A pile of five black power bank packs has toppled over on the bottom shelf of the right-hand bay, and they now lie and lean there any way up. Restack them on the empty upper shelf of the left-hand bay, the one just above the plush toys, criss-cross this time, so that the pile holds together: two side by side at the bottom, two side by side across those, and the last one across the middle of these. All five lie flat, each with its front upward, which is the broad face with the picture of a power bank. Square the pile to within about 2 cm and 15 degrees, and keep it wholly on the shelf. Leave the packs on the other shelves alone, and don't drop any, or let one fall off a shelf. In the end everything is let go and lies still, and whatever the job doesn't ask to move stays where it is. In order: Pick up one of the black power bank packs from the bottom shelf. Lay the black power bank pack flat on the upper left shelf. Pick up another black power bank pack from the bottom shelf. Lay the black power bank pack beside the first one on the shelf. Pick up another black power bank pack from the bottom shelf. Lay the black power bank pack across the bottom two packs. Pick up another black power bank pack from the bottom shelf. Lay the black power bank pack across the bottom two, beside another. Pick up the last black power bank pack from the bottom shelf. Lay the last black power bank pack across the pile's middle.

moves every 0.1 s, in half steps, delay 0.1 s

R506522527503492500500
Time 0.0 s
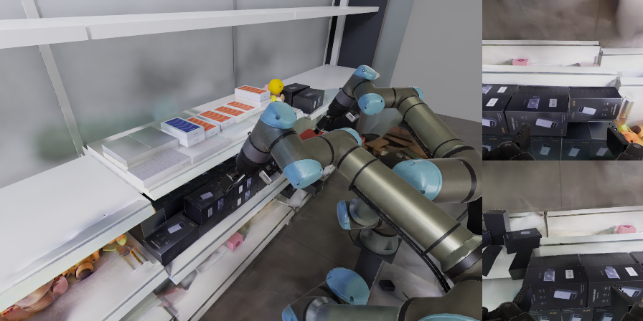C531 R588630529465589528434498425087 L492626416462587530437500422087

R512544550506486500500
R521572585511476499500
R524584601513472498500
R527596614515468498500
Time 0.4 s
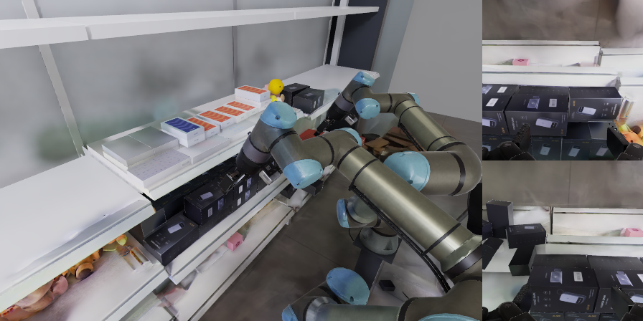C531 R590639539462588529442502419087 L492626416462587530437500422087

R529596613513468498500
R531596613513468498500
R533596614513466498500
R533596614513466498500
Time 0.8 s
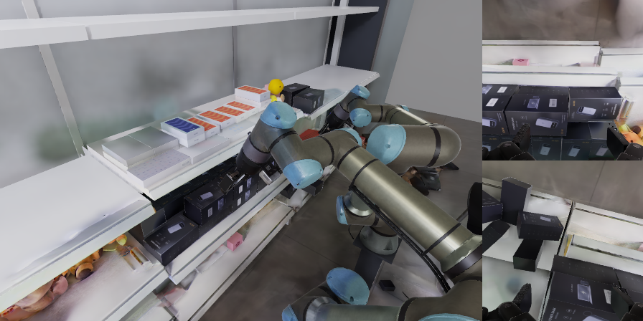C531 R596659563457586528463511408087 L492626416462587530437500422087

R533596614513468498500
R534594613513468498500
R537594612513468498500
R540594612510466498500
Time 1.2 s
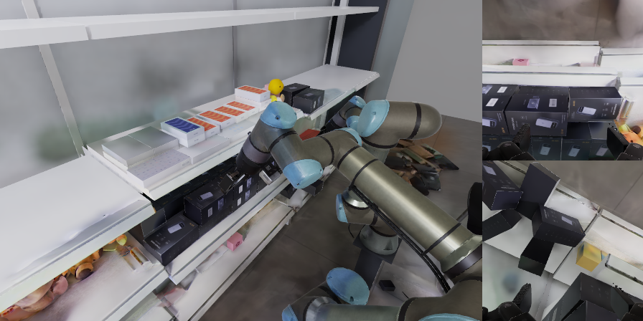C531 R602675581453585525480518404087 L492626416462587530437500422087

R541594614510468498500
R544592613510468498500
R547592613510468498500
R548592612507468495500
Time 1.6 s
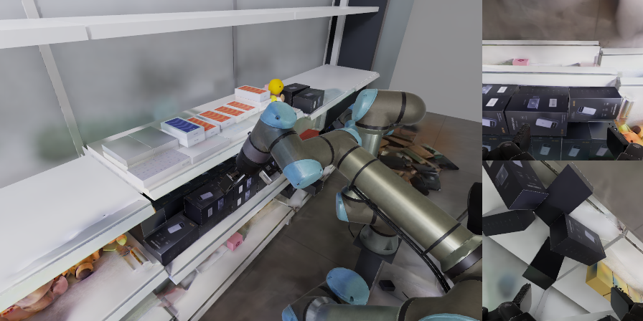C531 R611694605449584519504525403087 L492626416462587530437500422087

R550592610505468494500
R551592611505466491500
R551592611504464490500
R550592613500462484500
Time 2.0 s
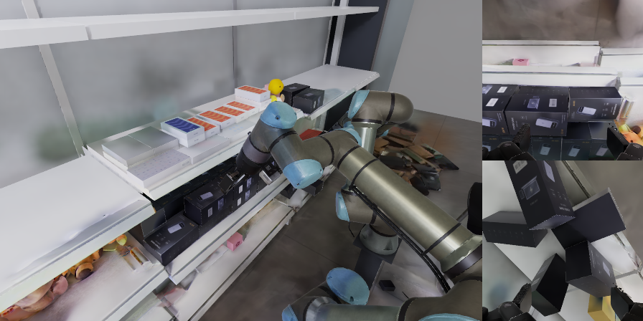C531 R619709623450585512523527407087 L492626416462587530437500422087

R550590613499460480500
R544584608494456468500
R539580604490454460500
R530568590487456457500
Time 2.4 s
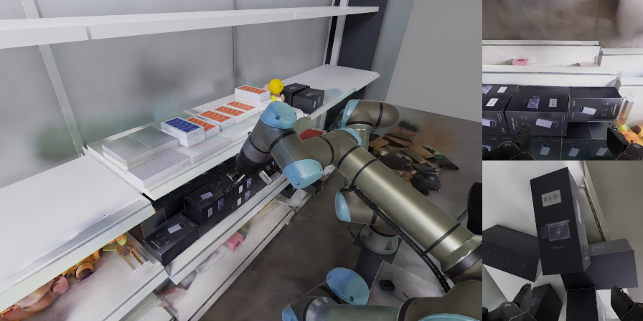C531 R629726646466594496554517418087 L492626416462587530437500422087

R526562579487460460500
R514558544491474474500
R503560521495484485500
R497538500498496496500
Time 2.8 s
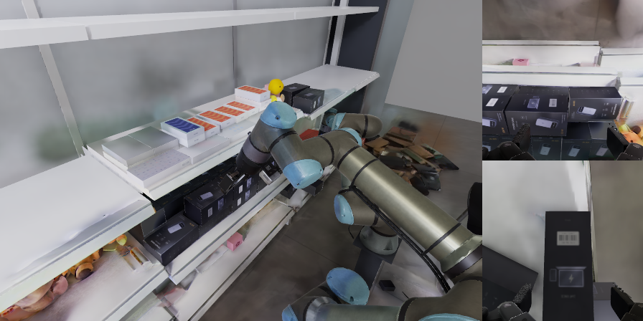C531 R632737656486598486571500429087 L492626416462587530437500422087

R497516503
hold
hold
hold
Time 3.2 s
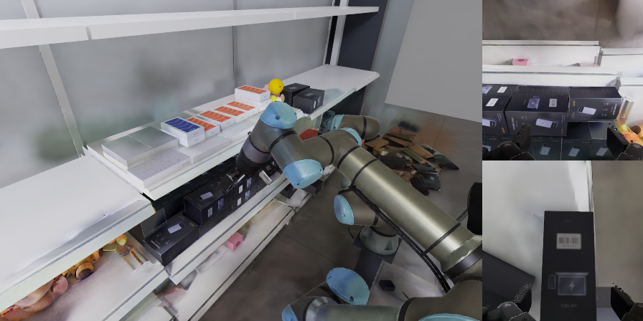C531 R632739656487598486571499430087 L492626416462587530437500422087

hold
R500530500503502500500
R499562502504504498500
R495582496
R492576493
R492562491
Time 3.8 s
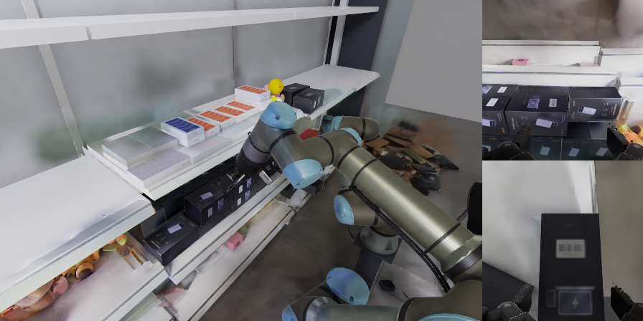C531 R631751656487598488570500428087 L492626416462587530437500422087

R494550492
R497530495500500500460
R497514497500500500460
R498504499500500500460
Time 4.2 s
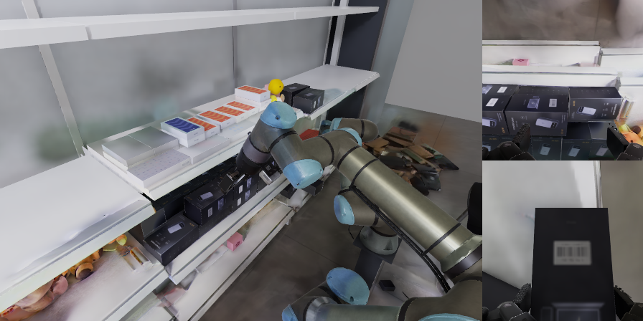C531 R631757655487598488570500428081 L492626416462587530437500422087

R498504499500500500460
R498504499500500500460
R498502499500500500460
hold
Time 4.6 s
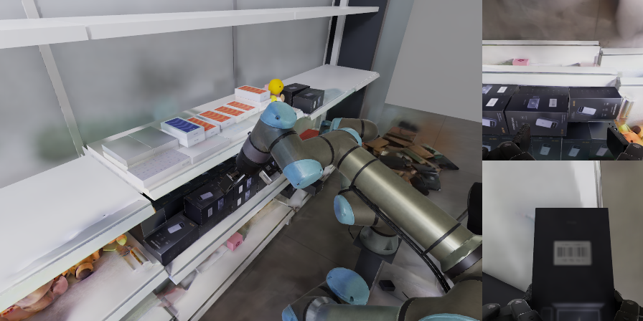C531 R631757655487599488570500428074 L492626416462587530437500422087

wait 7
R500476500 L511504512504490490500
R500450500 L523508523506480478500
R496416468504490511490 L538514539512466462500
R493400438508482521490 L545518545514460457500
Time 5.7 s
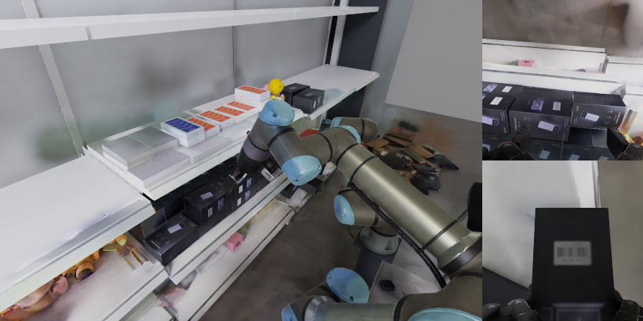C531 R630750653486598488571501429074 L496627420469590530447510416087

R488400399508476531490 L550520552517454451500
R484408382505476534490 L552518553517454451500
R476420367499482531490 L550518555515454449500
R470428364493488526490 L552518553515454449500
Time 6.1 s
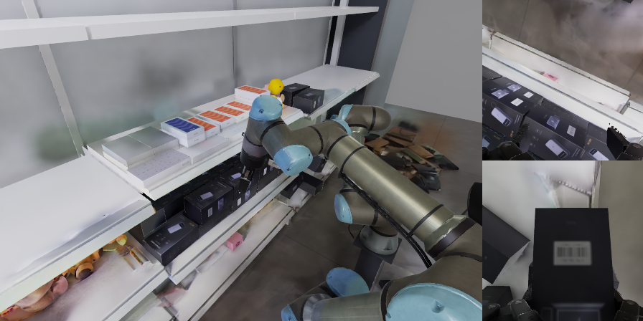C531 R627734632468594487578519441074 L505631430490594534480531407087

R461438362485494517490 L550518552515454449500
R458440362482496514490 L550518552517452451500
R455442360479500511490 L549520554517452451500
R454444361478502513490 L550518555517454451500
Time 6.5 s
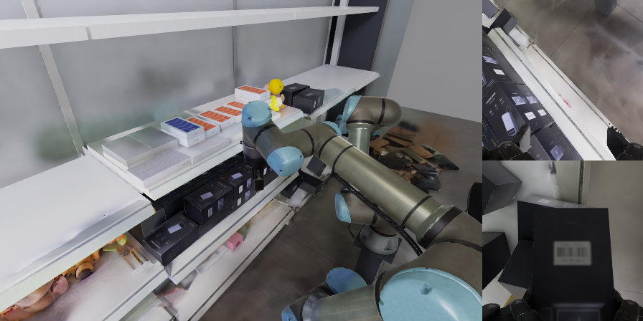C531 R620725609460589477578520441074 L514633438506591542515540410087

R453446360477502511490 L550518555515454449500
R451448361477502511490 L549518554515454449500
R447446363479502508490 L549520554515454449500
R443446365482502505490 L549518554517454451500
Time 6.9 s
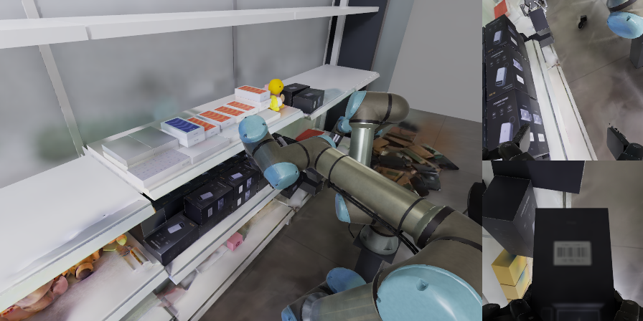C531 R610714579452580463576516437074 L524637450521580556558536427087

R438442368486500504490 L549518554514458454500
R433442370489498504490 L544520552513460458500
R430440374495498503490 L534530549508476475500
R425440376 L524538545505490488500
